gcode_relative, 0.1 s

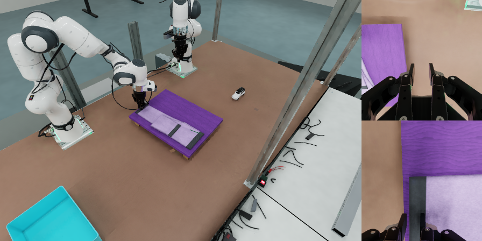R 196 -109 101, -15 -1 -99, 99 6 -15, 22. L 220 243 313, 0 0 -100, -7 100 0, 30. Camera 1064 -630 1018, -47 49 -73, 72 69 0

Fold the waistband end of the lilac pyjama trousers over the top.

T1 G91 G1 X0.0 Y0.0 Z0.0 A-0.1 B0.2 C-0.1 S21.5
T2 G91 G1 X0.0 Y0.0 Z0.0 A0.0 B0.0 C0.0 S30.1
